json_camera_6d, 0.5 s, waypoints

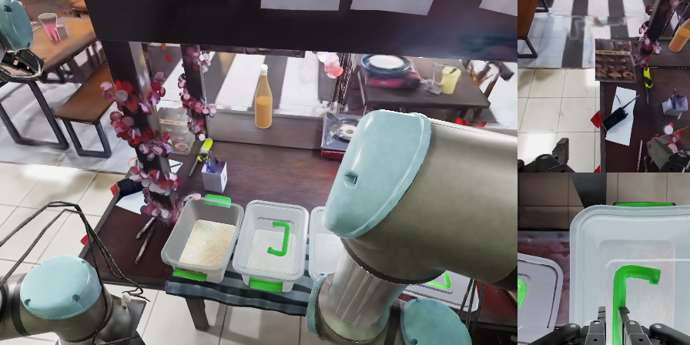R 282 189 908, 0 72 69, -99 -9 9, 16. L -531 -214 768, 8 31 95, 99 8 -11, 88. Camera 899, 0 -72 -69
{"right": {"position": [0.282, 0.189, 0.908], "rotation": [-0.125, 0.686, -0.716, -0.992, -0.085, 0.091], "gripper": 0.016}, "left": {"position": [-0.531, -0.214, 0.768], "rotation": [0.110, -0.947, 0.303, 0.991, 0.081, -0.107], "gripper": 0.088}}

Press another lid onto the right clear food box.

{"right": {"position": [0.303, 0.161, 0.888], "rotation": [-0.269, 0.663, -0.699, -0.963, -0.186, 0.194], "gripper": 0.016}, "left": {"position": [-0.531, -0.214, 0.768], "rotation": [0.110, -0.947, 0.303, 0.991, 0.081, -0.107], "gripper": 0.088}}
